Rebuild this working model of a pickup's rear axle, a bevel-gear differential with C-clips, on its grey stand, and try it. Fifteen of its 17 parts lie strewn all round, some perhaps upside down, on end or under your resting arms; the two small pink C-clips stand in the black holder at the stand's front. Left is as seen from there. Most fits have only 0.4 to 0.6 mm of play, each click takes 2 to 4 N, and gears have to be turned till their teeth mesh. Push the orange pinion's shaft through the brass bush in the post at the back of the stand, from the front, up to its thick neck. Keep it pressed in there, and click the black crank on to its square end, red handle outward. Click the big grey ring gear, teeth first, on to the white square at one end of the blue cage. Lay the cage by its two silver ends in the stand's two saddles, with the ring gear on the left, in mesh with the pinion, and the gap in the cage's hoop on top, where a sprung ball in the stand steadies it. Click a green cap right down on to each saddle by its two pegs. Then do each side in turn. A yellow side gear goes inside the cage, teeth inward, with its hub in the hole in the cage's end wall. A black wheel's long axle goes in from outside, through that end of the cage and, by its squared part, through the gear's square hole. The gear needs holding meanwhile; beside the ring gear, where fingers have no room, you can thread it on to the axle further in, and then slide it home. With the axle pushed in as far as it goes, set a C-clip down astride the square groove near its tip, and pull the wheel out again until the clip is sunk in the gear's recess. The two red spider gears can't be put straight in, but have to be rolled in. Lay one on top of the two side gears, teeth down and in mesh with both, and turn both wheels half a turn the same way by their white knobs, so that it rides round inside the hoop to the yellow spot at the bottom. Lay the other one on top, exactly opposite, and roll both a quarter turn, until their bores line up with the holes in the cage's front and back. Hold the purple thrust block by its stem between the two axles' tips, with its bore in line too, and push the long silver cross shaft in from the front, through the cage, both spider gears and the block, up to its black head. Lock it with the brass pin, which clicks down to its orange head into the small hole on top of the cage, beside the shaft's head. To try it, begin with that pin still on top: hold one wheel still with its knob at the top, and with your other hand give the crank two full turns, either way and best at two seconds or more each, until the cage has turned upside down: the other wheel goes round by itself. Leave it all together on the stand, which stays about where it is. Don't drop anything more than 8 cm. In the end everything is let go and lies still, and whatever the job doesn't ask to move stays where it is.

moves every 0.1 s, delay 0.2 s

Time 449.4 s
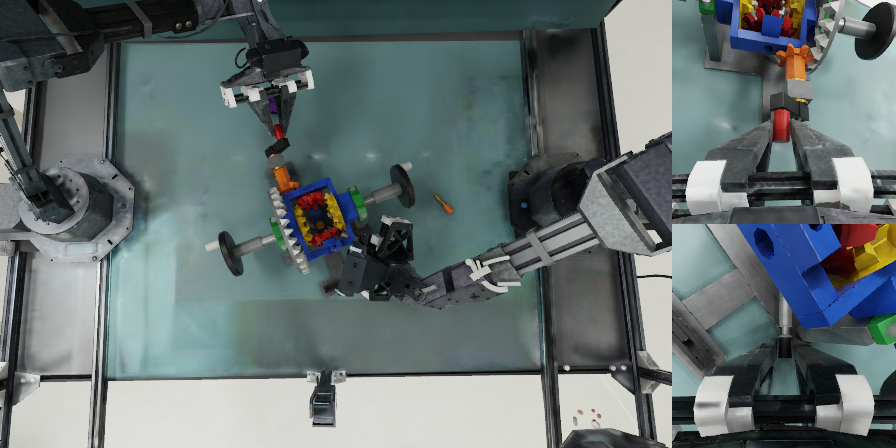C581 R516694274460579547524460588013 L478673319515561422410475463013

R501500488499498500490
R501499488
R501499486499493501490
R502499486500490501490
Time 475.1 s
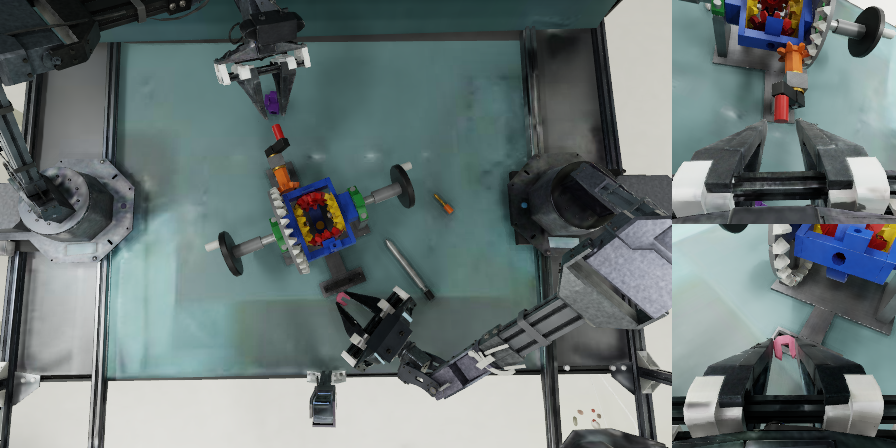C581 R509685245432545558565501576022 L476666325515560422411473462027

R538501487509505506490 L519473470497492504500
R537501487508505506490 L522477466497492504500
R537500485508505507490 L523481464496491505500
R538499484508505508490 L523485463496489506500
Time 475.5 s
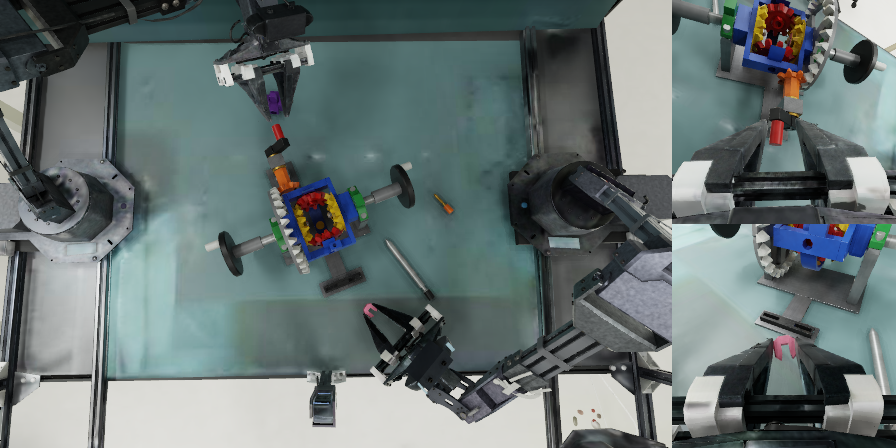C581 R522684239432532566569499572022 L482657317520559422418466454027

R535499485508505507490 L522487464496490505500
R536499484508505507490 L523489463496490505500
R538499484508505507490 L524491462495489506500
R536499485508505507490 L523491464496489505500
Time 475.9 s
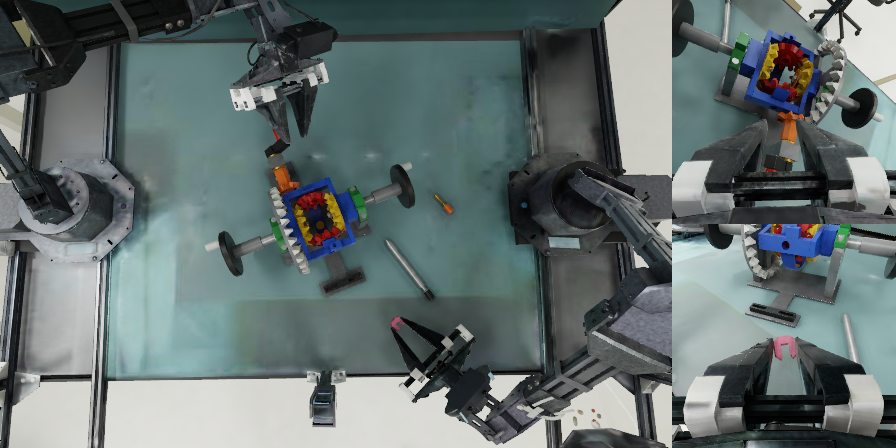C581 R533682234433521571573499569022 L489655308524557422428457446027

R537498484509505508490 L523492463496489505500
R538498485509505508490 L523492462496489505500
R527500491506503505490 L515494473497493503500
R514501496503502502490 L506494484
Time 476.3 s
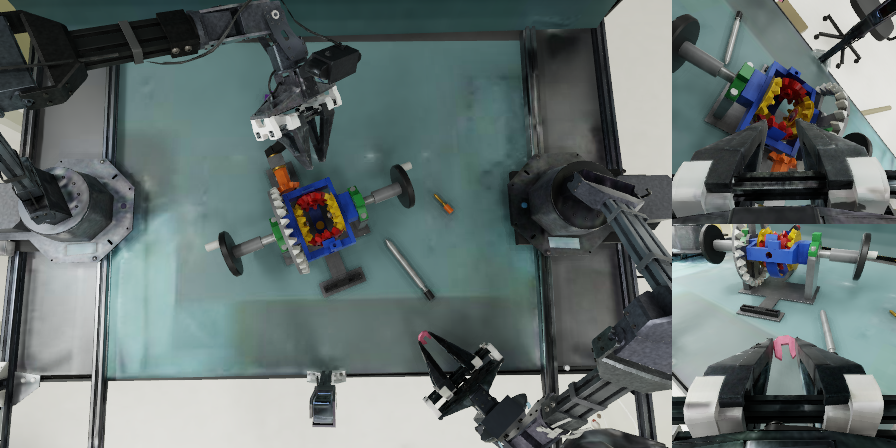C581 R546680227436507576577500564022 L498654296531555423442446438027

R504503501 L501494494
R501503503 L500494497
R500503503 L500494497
R500503503 L499494497
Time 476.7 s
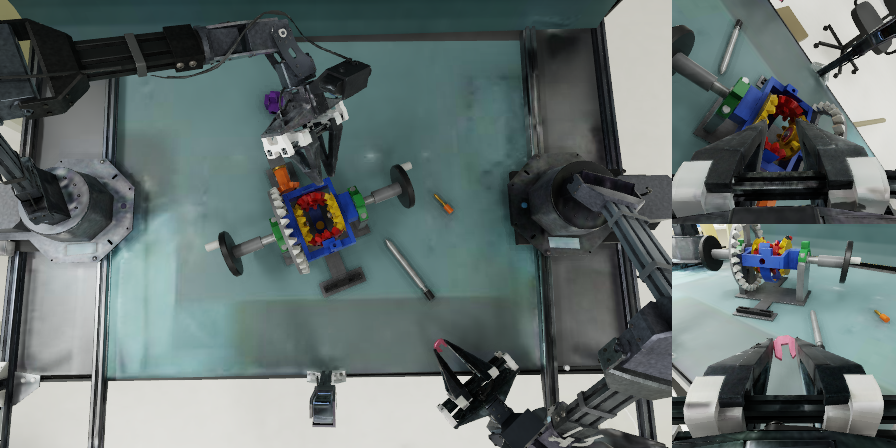C581 R548680226436506577577500564022 L499654293532555422443445438027

R500502503 L499495498
R500501502 L499497498
hold
hold
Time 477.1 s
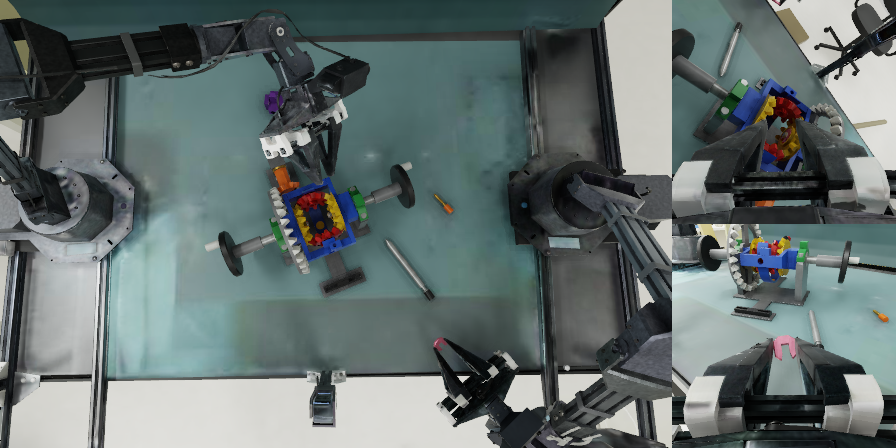C581 R548681227437505577577500563022 L499653293533554423443446438027

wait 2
R504500499501500501490 L508491489499496502494
R507500497502500502490 L516483479497492505494
R506500497 L513486481498494503492
R505500496 L508490490500498500495
